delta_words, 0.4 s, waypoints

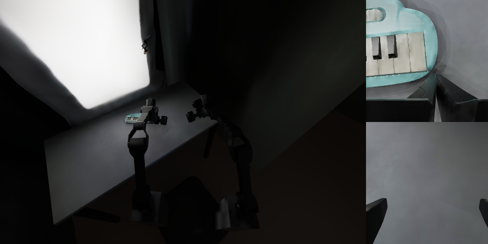R 65 732 648, -46 71 54, 82 12 56, 86. L -216 838 662, -2 92 40, 99 7 -10, 0. Camera 863, -1 78 62, 100 1 0

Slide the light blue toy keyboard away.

R right 2 away 1 tipaway 0 open 1 L left 6 up 2 away 21 tipaway 1 cw 17 tipleft 3
